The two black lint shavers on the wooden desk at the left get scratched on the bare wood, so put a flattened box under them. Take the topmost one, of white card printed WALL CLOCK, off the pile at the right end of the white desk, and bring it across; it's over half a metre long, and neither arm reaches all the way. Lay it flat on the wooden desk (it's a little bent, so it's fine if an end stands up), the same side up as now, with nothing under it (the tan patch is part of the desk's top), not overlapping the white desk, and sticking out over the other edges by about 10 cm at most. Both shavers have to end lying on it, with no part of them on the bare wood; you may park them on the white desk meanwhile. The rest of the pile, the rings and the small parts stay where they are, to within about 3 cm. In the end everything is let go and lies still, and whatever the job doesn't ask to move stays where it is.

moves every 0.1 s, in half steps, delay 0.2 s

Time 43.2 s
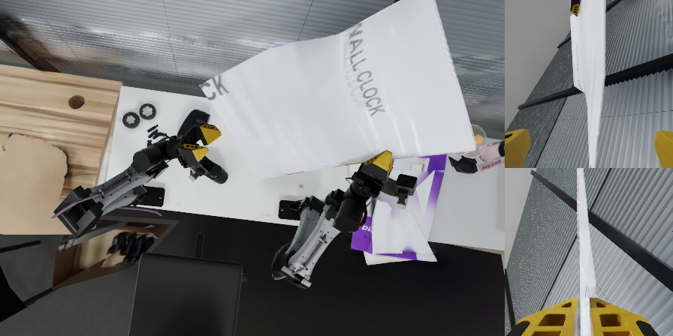C583 R595689279512415552554549568005 L499744292584447507538568563084

L493502513498494500500
L493500515498494498500
L493500515498494498500
L495500513
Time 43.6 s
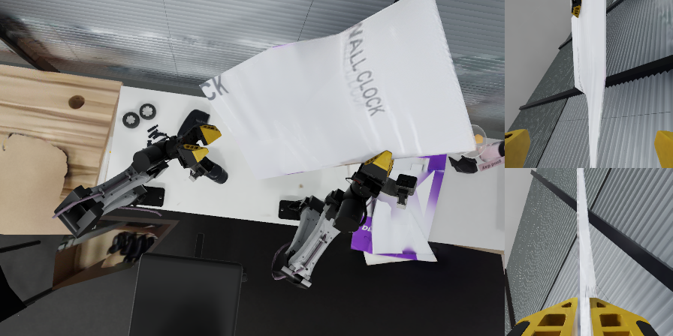C583 R595689279512415552554549568005 L499744292584447507538568563084

L497500508
L497500506
L497498506
L498498504
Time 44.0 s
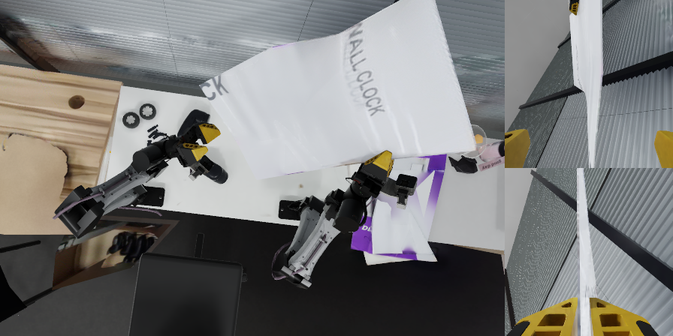C583 R595689279512415552554549568005 L498744292584447508537568564084

hold
hold
hold
hold
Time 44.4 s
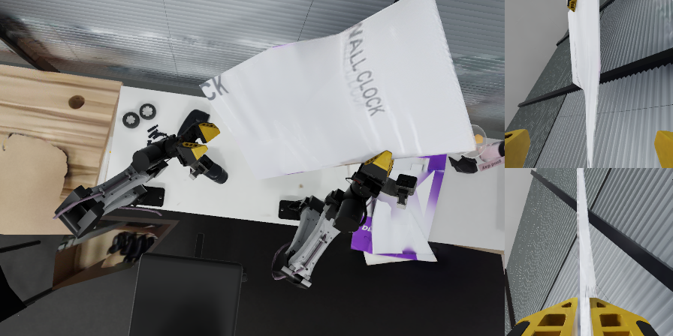C583 R595689279512415552554549568005 L498744293584446510536568564084

hold
L526484501500502500493
L549472505498502500493
L561458510
L543458504506498495500
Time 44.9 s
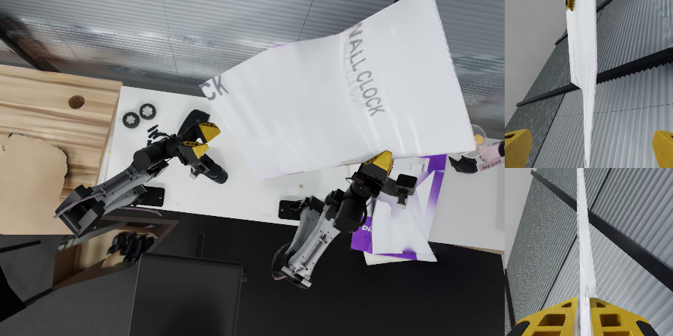C583 R595689279512415552554549568005 L500745294584447511536570562080

L535460505506496495493
L534466503506498497493
L534464503506498497500
L530468501506498497500
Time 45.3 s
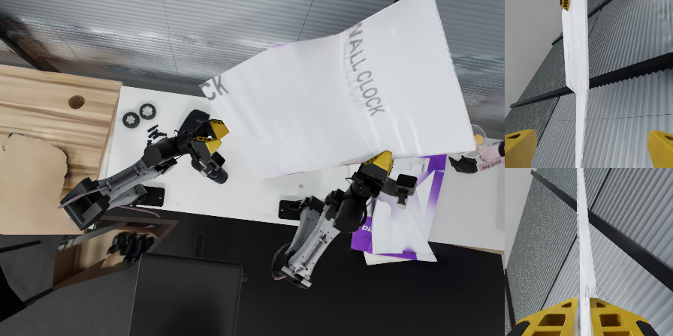C583 R595689279512415552554549568005 L507741296584448511536571561073

L526472499
L522474498
L518476496
L520474496506500499493
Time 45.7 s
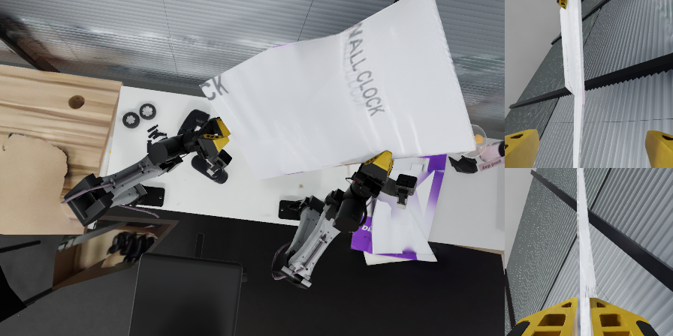C583 R595689279512415552554549568005 L512739297584447511536570562071

L524472496506500499493
L520474496506502497488
L511478493506502497492
L507482493
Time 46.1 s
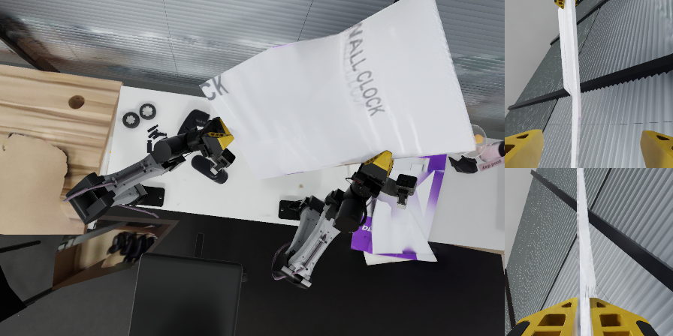C583 R595689279512415552554549568005 L514737298584448512535570562063

L505480491
L505480491
L505480491
L505486491504500498460
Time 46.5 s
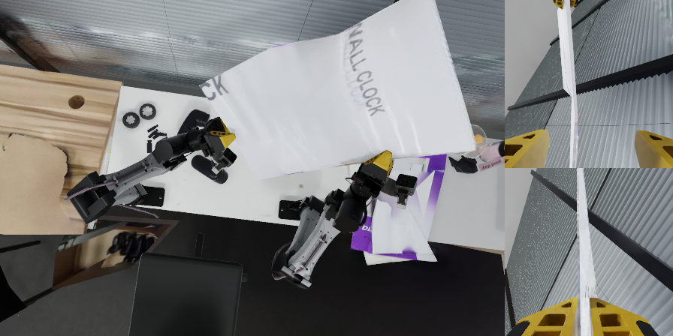C583 R595689279512415552554549568005 L515737298584448511535570562057

L504496496502500500460
L502500500500500502464
L502500502500500500482
L500500502500500500495
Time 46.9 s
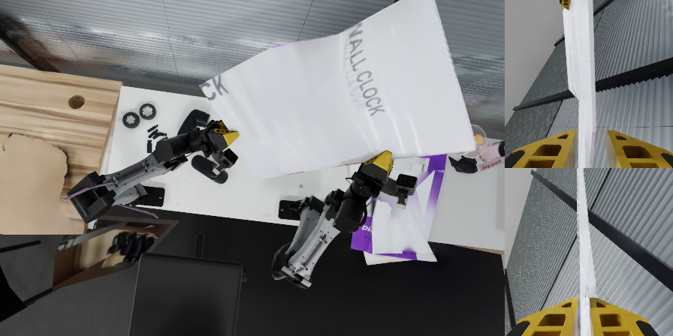C583 R595689279512415552554550568005 L516735297584446510536569563006

R495496494
R497496494
R497498494
R495498494
R496498496
R498498496
R498498496
R498498496
R496498498
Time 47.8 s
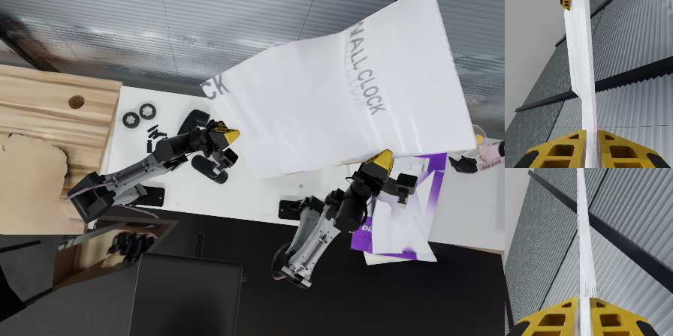C583 R595689280513416552554550568005 L515734297584446510536567565005

hold
R498500498502498500540
R498500498502500500540
R503504506496500500527
R508508515494500503500 L494492497510494499496
R507508513494500503500 L493490495512492499496
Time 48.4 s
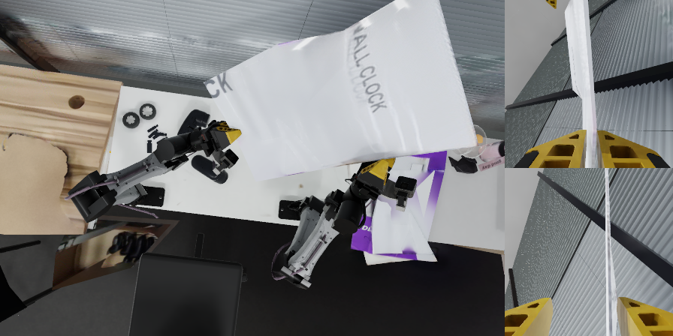C583 R594688277511414549554547570043 L517736297585448510538572558005

R507506511 L493490495512492497496
R507506509 L492490497510494497496
R503526492498502500512 L492490497508496497496
R502548476498500500512 L494492497506498497496
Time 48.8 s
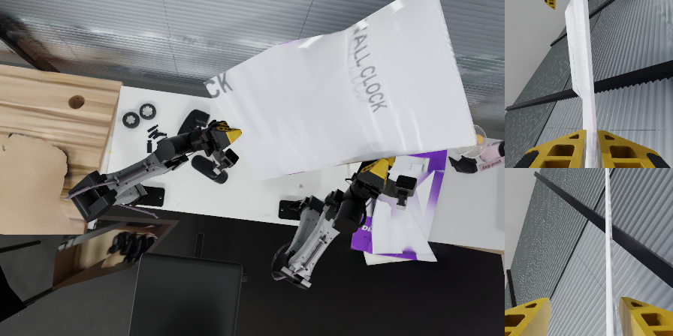C583 R594688278512414550553548570045 L517736297585448510536571560005

R499562470498500500518 L464482500503490490496
R498564480494494503512 L436474504502484484496
R499562488492490503506 L412468509500478478496
R503564490494490505512 L403470516498474476496
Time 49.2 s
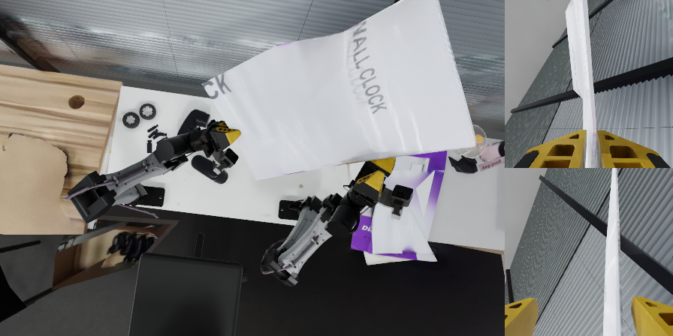C583 R594693272513413548557546568065 L515735297584447510536568564005

R501564490497488506512 L406480521496472476496
R503564492497488510506 L410488523494472477496
R506548499495490511500 L412494525492472477496
R507532505495490509500 L410496525492472477496
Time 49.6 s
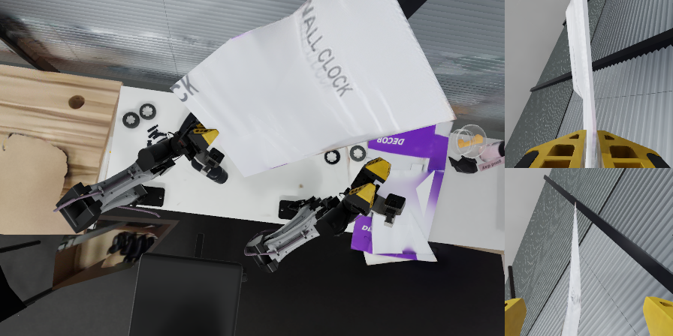C583 R593700268513412546559544568079 L500729296574436518536562570005

R509522509497492506500 L414498523492474479496
R509522509496494504500 L414498523490472477496
R511520509496498504500 L412502523489472475496
R511520509496498504500 L420504522490476477496
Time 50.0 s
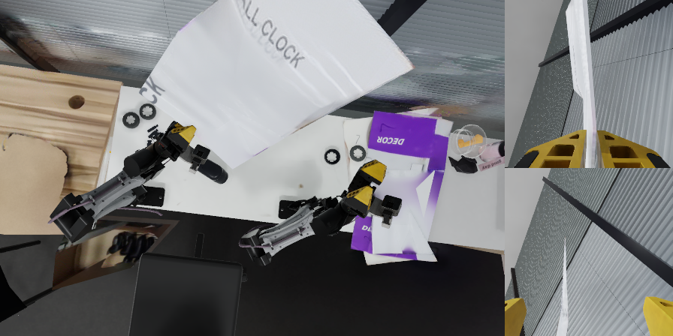C583 R593703267513413547556546569079 L486726298563427529532557575005

R509514507 L418506524490474477496
R504510504 L416510524488474477496
R502504502 L426510521488478479496
L424512520488478477496
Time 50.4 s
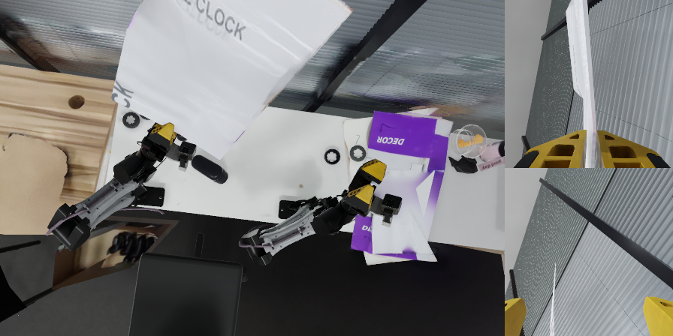C583 R594705268514413548554547569079 L472725300548421538527555579005

L422516520487476475496
L434518519488480479496
L428518519488478477496
L421520518489476475496
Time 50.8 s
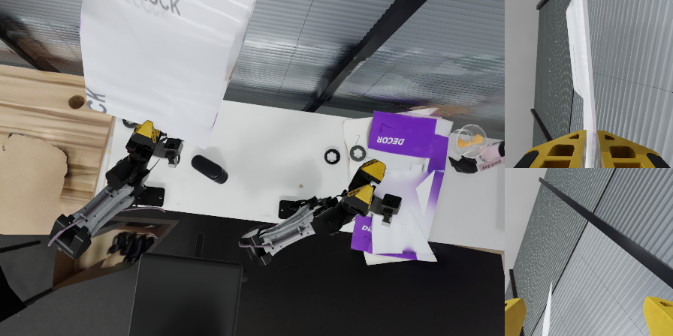C583 R594705268514414548554548569079 L459724301531417546522554581005

L437522518490482479496
L435526516488480477496
L427528515489478475496
L441526512490482481496
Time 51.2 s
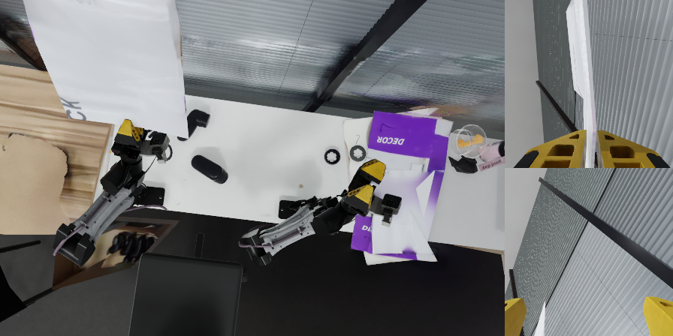C583 R594705268514414548554548569079 L446725302513416552516554583005

L437530514490480479496
L433534513490478477496
L449532515490484483496
L445534511490482479496
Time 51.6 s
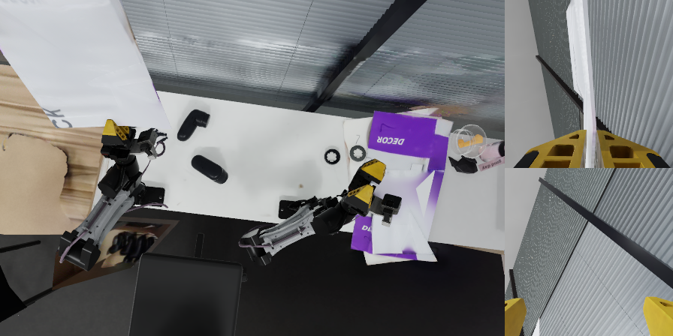C583 R594705268514414548554548569079 L434727303494417555511555583005

L437536510490480477496
L453532511490484483496
L449538513490482481496
L445546515488480479496
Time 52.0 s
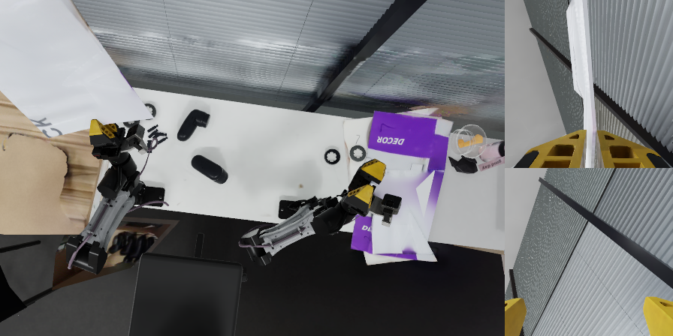C583 R594705268514414548554548569079 L422731303473422556505557582005

L433556517484474476496
L429560517483472472496
L432566519481472472496
L432568521479472474496
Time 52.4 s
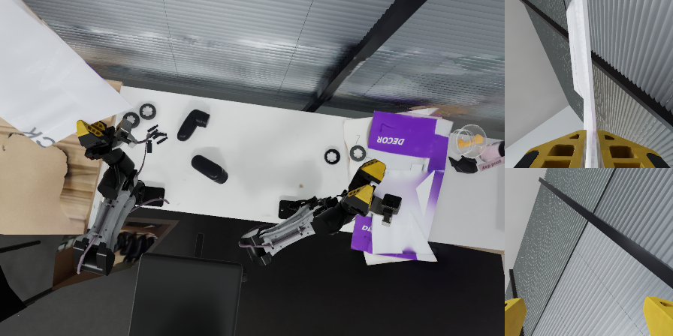C583 R594705268514414548554548569079 L413736303457429555501561579005

L439578530475472474496
L443580532475474474496
L465560528482486484496
L464560524483486486496
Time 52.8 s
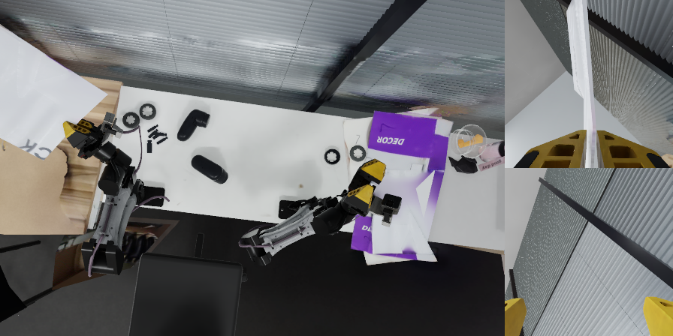C583 R594705268514414548554548569079 L399747305433446551496571570005

L464566526480486484496
L473558529481490488496
L473568531479490486496
L471572529477488486496
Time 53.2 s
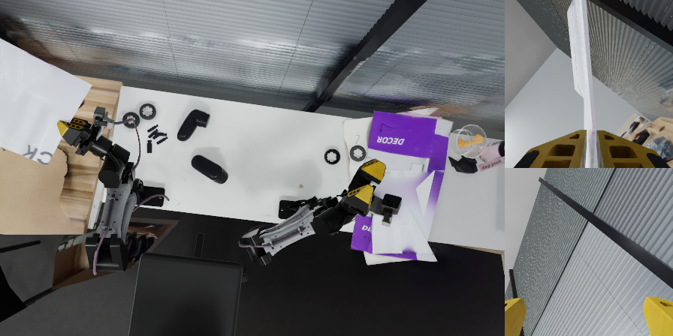C583 R594705268514414548554548569079 L393754307423456547495577563005

L477566528479492488496
L477574528477492488496
L474578527477492486496
L478572526479494488496
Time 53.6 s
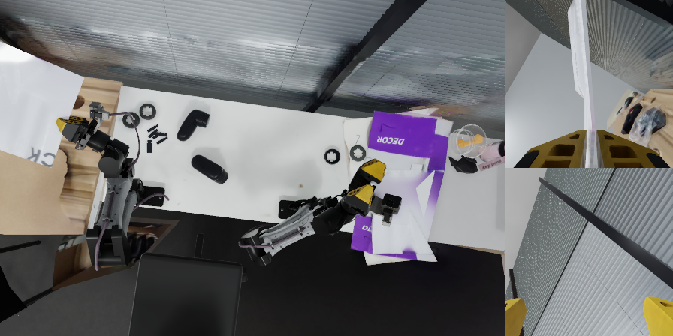C583 R594705268514414548554548569079 L388763310416469544496585553005

L480578524479494486496
L480582522477492486496
L482576520479492488496
L482582518477492486496
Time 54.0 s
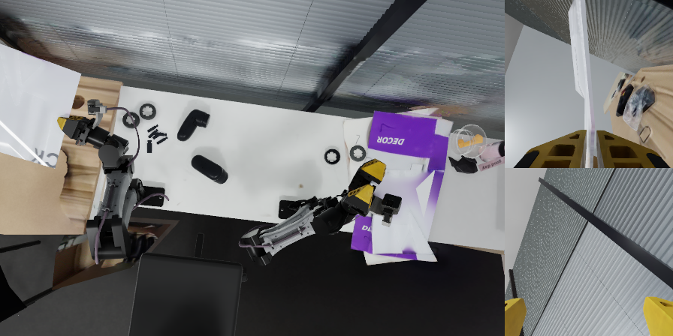C583 R594705268514414548554548569079 L385774313411481541499592540005

L481590516474492484496
L483580512479492486496
L485580510481490486496
L485584508479490486496
